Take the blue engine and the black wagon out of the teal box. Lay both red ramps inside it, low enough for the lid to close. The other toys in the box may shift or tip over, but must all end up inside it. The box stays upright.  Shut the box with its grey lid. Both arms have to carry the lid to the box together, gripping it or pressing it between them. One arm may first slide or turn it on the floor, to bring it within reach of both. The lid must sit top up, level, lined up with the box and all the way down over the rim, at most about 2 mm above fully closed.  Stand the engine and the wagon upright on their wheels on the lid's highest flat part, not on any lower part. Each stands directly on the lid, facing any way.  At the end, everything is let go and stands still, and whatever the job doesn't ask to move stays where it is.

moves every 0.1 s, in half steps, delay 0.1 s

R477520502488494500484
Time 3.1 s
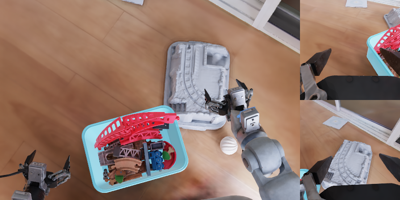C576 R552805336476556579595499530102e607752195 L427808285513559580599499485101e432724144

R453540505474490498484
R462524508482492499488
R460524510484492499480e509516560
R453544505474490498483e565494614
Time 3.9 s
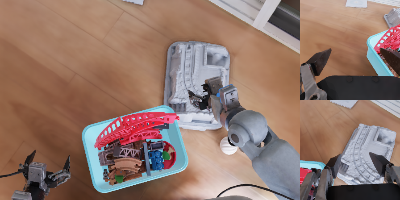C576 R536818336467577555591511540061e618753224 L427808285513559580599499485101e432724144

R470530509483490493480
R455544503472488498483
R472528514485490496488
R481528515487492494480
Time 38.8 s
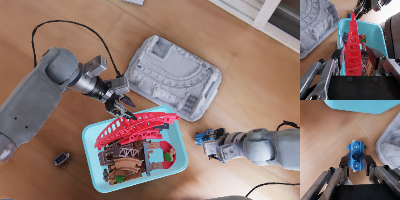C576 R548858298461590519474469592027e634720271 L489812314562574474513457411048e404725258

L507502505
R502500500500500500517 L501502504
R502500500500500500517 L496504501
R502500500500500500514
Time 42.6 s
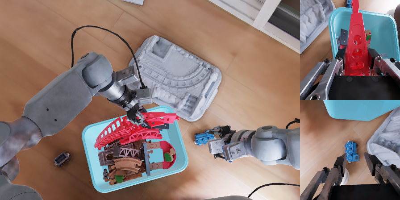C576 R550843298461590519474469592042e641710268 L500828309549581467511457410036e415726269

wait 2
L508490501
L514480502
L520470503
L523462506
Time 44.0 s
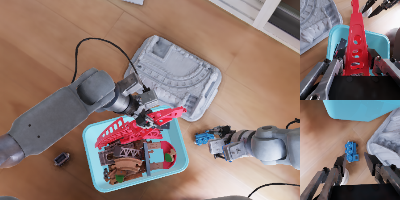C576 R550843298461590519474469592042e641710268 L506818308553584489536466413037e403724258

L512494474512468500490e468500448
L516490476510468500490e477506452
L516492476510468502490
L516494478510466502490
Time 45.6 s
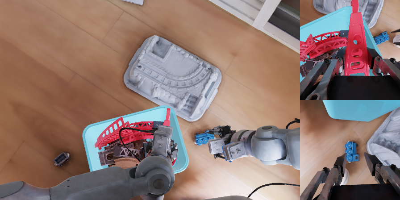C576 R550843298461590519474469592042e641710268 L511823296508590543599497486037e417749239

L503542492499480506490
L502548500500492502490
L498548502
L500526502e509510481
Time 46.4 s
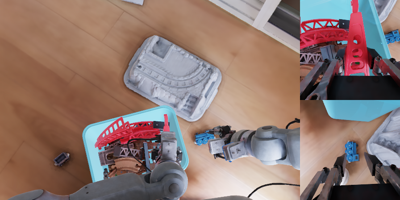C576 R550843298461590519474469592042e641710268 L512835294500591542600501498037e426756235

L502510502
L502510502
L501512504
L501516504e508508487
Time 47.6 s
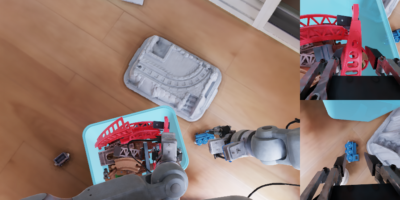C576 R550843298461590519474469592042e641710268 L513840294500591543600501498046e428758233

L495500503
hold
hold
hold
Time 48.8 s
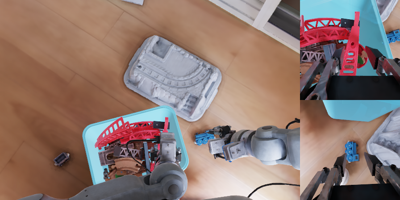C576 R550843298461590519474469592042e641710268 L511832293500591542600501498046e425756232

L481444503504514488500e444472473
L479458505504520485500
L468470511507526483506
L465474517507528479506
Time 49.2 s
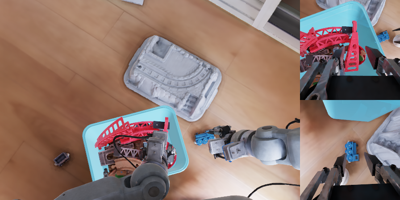C576 R550843298461590519474469592042e641710268 L508822293514589544599491485047e412749228

L456480519507528481507
L456480521509530481500
L456484521507532483505
L451492519504530486500
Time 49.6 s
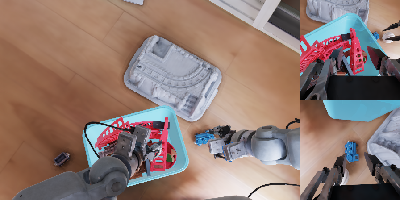C576 R550843298461590519474469592042e641710268 L502817296539582542590477463054e395731225

L448496520504530490500
L446498520503532494500
L446498522502532498500
L446500522502532502500
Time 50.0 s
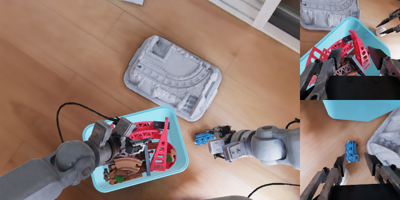C576 R550843298461590519474469592042e641710268 L494814299555577533576471442056e387719224

L448502520499532504500
L446502522499532508500
L446504522500534512500
L450502522500534514500
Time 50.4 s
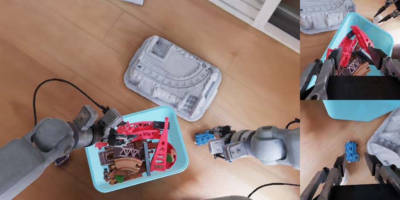C576 R550843298461590519474469592042e641710268 L485814302559579518559472424056e385713229

L469502515499518508500
L471502516499516508500
L471506506497524508500
L469502517499522508500
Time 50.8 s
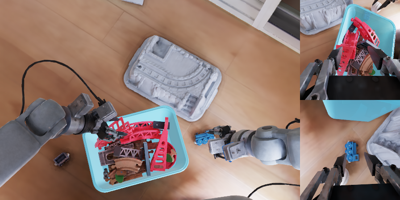C576 R550843298461590519474469592042e641710268 L478813304557582506546475415056e386711235

L478504511501510506500
L485504506501508504500e501484522
L486504502499512506500e502482527
L483502507499512506500
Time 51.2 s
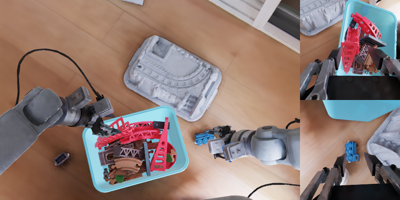C576 R550843298461590519474469592042e641710268 L475813306554584501538476411056e386709239

L483502507499512506500
L481504505499512506500
L485502508499512504500
L489504504500506502500
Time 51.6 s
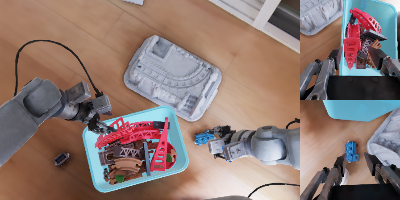C576 R550843298461590519474469592042e641710268 L472813307551586495530477408056e387707243

L493504503
L496504499
L496504499
L496504499
L496504499
L498504500
hold
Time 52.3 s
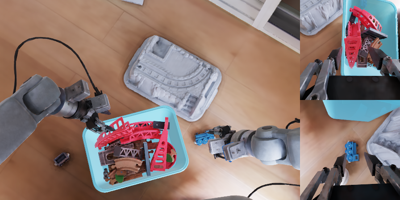C576 R550843298461590519474469592042e641710268 L471813307551586494529477407056e388707245

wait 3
L512518502498502502500
L522532501496504501500
L516524499
L510524500498500500505
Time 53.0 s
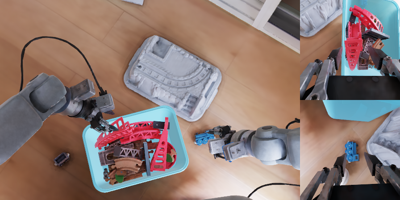C576 R550843298461590519474469592042e641710268 L474817308550586492528476407056e390709248

L514524502498500500505
L516522499
L510518500
L509518497498502500500
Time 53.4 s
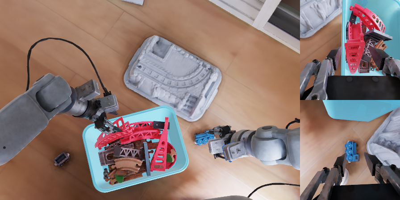C576 R550843298461590519474469592042e641710268 L476821308550586492527475407061e392712250

L509516495
L504508499
L505508497
L507512497
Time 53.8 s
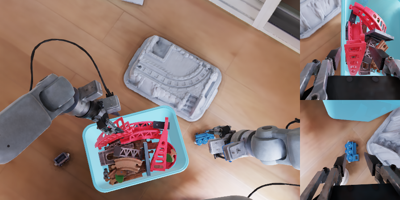C576 R550843298461590519474469592042e641710268 L477823308550586490527474407061e393713252

L509514495e504498511
L505510497e502494511
hold
hold
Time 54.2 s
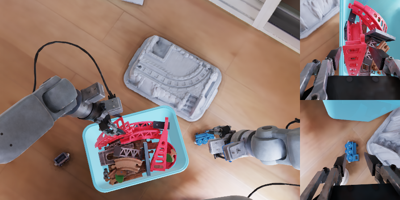C576 R550843298461590519474469592042e641710268 L479826307550586490526474407061e394713253

L501500504500498500469
L501500504500498500469
L500498500500500500478
L500498500500500500482
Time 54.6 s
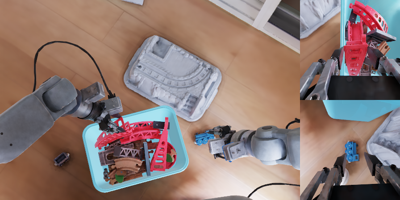C576 R550843298461590519474469592042e641710268 L479826308550586490527474407049e394713253

L502498500500500500482
L502498500500500500482
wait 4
L504484499
L507470497
L511460496502500502490
L515460494501502504490
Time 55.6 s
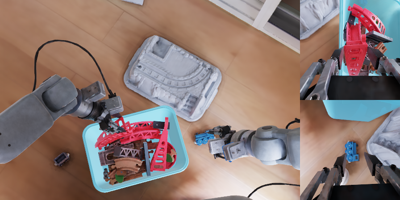C576 R550843298461590519474469592042e641710268 L479822307549587490527474407049e393712253

L529458484504504515490
L534460477506504527490
L543462468506512527490
L541468468504516525490e549358625
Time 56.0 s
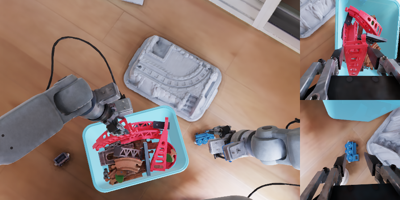C576 R550843298461590519474469592042e641710268 L484815304537593492530480407049e394707256

L509482469506526525490e553380603
L495494467505532521490
L502500464502532512490
L505498466502534511490
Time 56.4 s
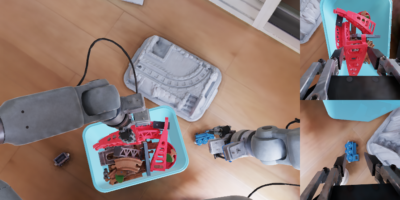C576 R550843298461590519474469592042e641710268 L489811297521597490515486402049e403687274

L501502466503534509490e547448546
L502502464501536506490e555440547
L489504466501538508490
L489506468501538508490
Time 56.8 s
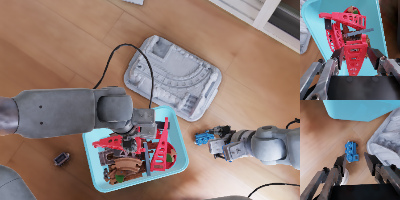C576 R550843298461590519474469592042e641710268 L490812290513598487490488401049e412679283

L491506466501538506490
L491506466501538506490e558458531
L487506466499538506490e562456532
L483504469499538506490
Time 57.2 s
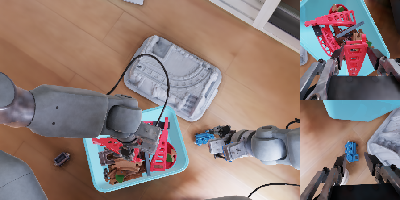C576 R550843298461590519474469592042e641710268 L488813284505599485464488407049e422673288

L480506471501538504490
L483506469501538504490
L479508466499538504490
L478508470500540502490
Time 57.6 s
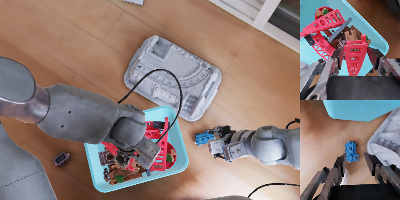C576 R550843298461590519474469592042e641710268 L485814278498599486440488421049e430668292

L474508472500538502490
L472508471500538502490e502504502
L468510473502538500490e486510496
L468514469500536498490
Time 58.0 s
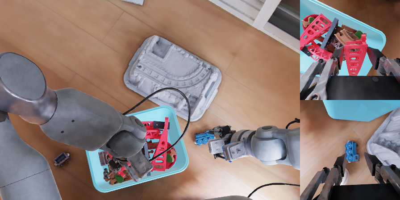C576 R550843298461590519474469592042e641710268 L480816274493599489420488441049e434666293

L462514470499536496490
L457516477501538494490e479504493
L470508487500522498490e469510489
L477512480498514500490
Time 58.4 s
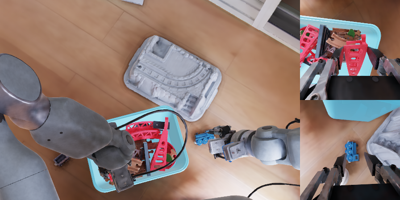C576 R550843298461590519474469592042e641710268 L473818269494599492407491463049e432667293

L481516489501520496490
L476516486498518498490
L483516489498510500490e479520493
L491518494e475526492
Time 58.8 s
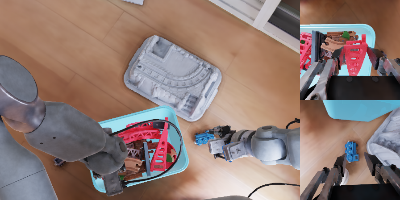C576 R550843298461590519474469592042e641710268 L469821267494600492404493474049e430668292

L496518497500502498490
L498516502
L494518499
L494518499
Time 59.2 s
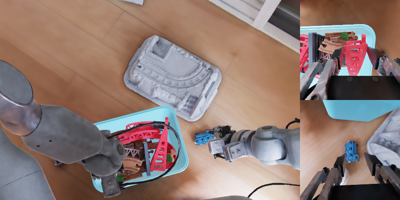C576 R550843298461590519474469592042e641710268 L468824267495600493403493476049e427672291

L494514499e485518496
L496508501e485514494
hold
hold
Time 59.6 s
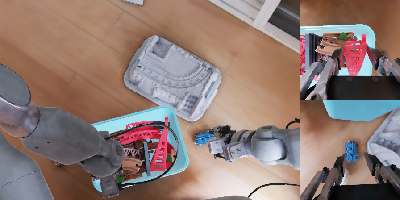C576 R550843298461590519474469592042e641710268 L467825267495600492403493476049e425674291

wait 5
L500506500
L502512500500502500490
L502512500
L502512500
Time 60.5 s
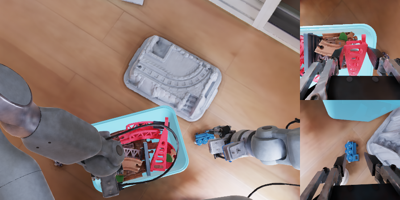C576 R550843298461590519474469592042e641710268 L467827267495600492403493477049e425676291

L502514502502500498490e489516494
L500512502e487516494
L500512498
L502514500
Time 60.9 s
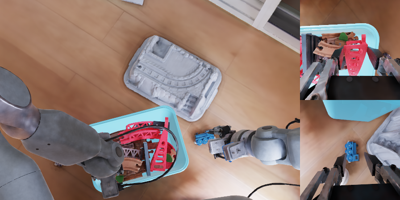C576 R550843298461590519474469592042e641710268 L467829267496600493403494477049e424679291

L500512500
L502512502
L502512502
L500512500
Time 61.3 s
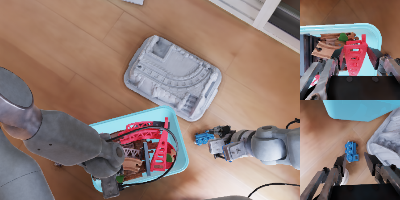C576 R550843298461590519474469592042e641710268 L467832267495600493403494477049e425681291

L500506500e492508497
Le492504497
L500500500
hold
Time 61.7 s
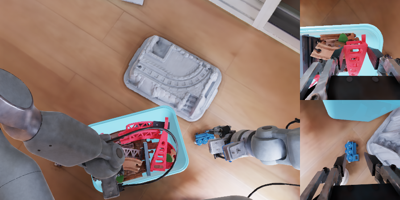C576 R550843298461590519474469592042e641710268 L468833267496600493403494477049e424682290

hold
hold
L500500500500500500514
L500500500500500500508
L500500500500500500506
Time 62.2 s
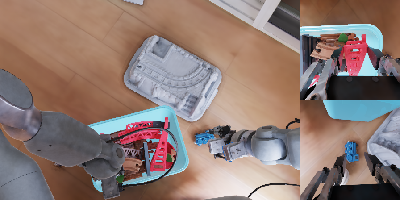C576 R550843298461590519474469592042e641710268 L468833267496600493403494477053e424682290

hold
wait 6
L502472502
L503444507500498500500
L507444519503486496500
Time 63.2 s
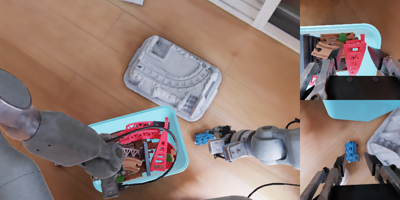C576 R550843298461590519474469592042e641710268 L467830267495600493403494476056e423680290

L510460528503476494500
L511476536505470493500
L511484544506468491500
L509490544506464491500
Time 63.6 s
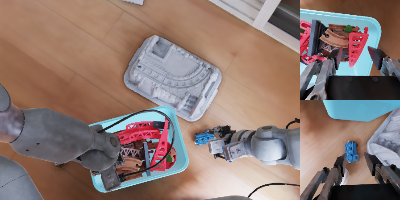C576 R550843298461590519474469592042e641710268 L469823272500600495408498460056e416674285

L508492552507462493500e453514464
R496494514495514507500 L508492550507462493500e455518465
R494490527488526512500 L509494546506462491500
R496490538488530514500 L509494546506464491500
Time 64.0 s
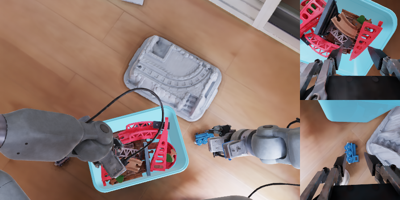C576 R549842299459589519482472594042e641710267 L471821282507600500423505437056e407676278

R498490536488530514500 L509494548505462493500
R499490534486530514500 L509492546505462493495
R498488536486532514500 L509492546506464491495
R499490534488532512500 L507494546506464491495
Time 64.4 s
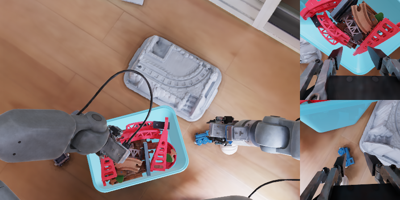C576 R547839305454587519506482598042e642711266 L472819291512599507443512419054e402680273

R499492532488532510500 L507494548506462491500
R495494530486532510500 L509494548506462491500
R497494530488532510500 L509494548505462493500
R496496526488532510500 L511494548505464493500
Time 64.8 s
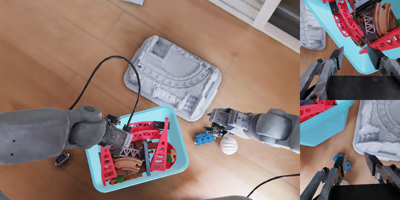C576 R546837312452585522531493595042e642712265 L474818301515598514468518407051e398684269

R496498524487532508500 L512496551506464491500
R494498523487532506509 L512498554506464489500
R494496523487532506509e496520489 L511498556504464488500
R495498521485532506513e496522487 L513498561504464488495
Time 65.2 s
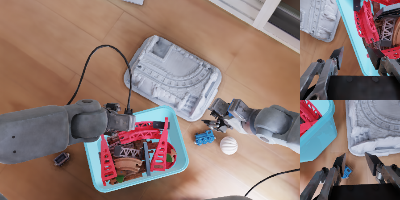C576 R545836317453584525553504585047e642714264 L477817312517596522495523403051e396690266

R495498521485532506508 L514498565506464489495
R495500521487532506511 L518502568504466486500e514524512
R495500517487532504508 L522504568504468486500e519520519
R496502510491518503505 L508502550503480492500
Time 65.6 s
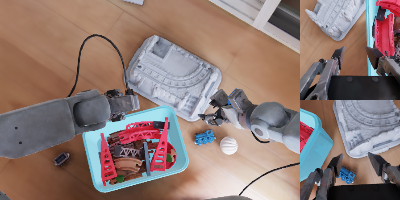C576 R544836321456585527571515568060e641717262 L480817325520593530522525406047e397697266

R494500509493514503508 L513506545501484492500
R496502510489522502507 L521508558502478488500
R496502512490522500505 L522506566504478486500e526512526
R494500511492520501508 L518510566504480486500e528506529
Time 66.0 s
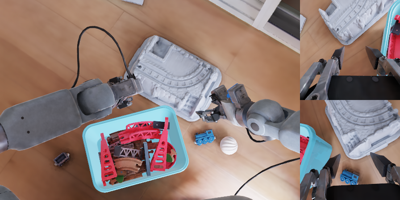C576 R544836324458586528580521556069e639719262 L484818336522591534537525411047e401701269

R494500509491520503507 L517510572504480488500
R494502509489520502505 L519510572504480488500
R497502506494514501500 L513506547503486492500
R499500508496514501507 L511508546501486492500
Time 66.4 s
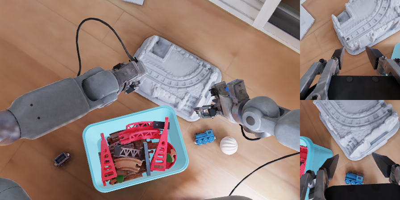C576 R543836326461588528587525542076e638722263 L488819349525588540551523417047e407704274

R497502508492518501507 L521510558502482488500e531514523
R492500511489520502505 L525508571504480486500e538516526
R495500507494514501500 L509508546503488492500
R501502508494514501507 L507512546501486492500
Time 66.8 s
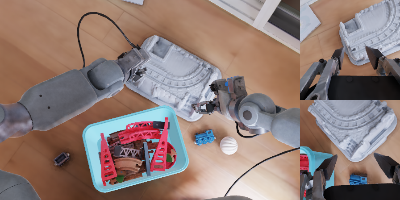C576 R543836328464589528591527530083e636724263 L492820360527585545561520424047e412708278

R496502510491520503506e490504511 L518516555498480488500
R498502516491522503505e488506512 L524516565500478488500
R496500515490524500508 L519526562496476489500
R498500516490524500507 L516534551491478491500
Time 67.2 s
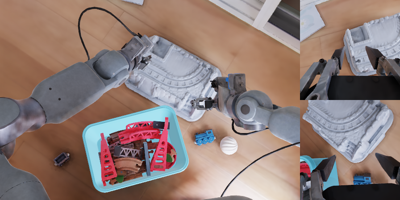C576 R543836329467591527594530514089e635725264 L496823371528583548572515433047e419713280

R494498515491520503505 L512530542491480493500
R500502510496512501500 L502518527495486495500
R499502506498510500507 L503518519494490497500
R499502504496510501507 L505522517492490497500e534506514
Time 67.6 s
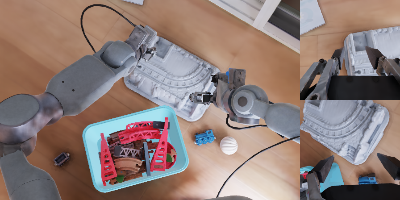C576 R543836332470592526595531501096e633727265 L499828378526584547580508441047e428718283

R495500503496510501505 L510520516494490497500
R499502506496510499500 L501514516496492497500
R495502503496506501500 L502512512496492497500
R497502504498506502500 L503512509494494497500
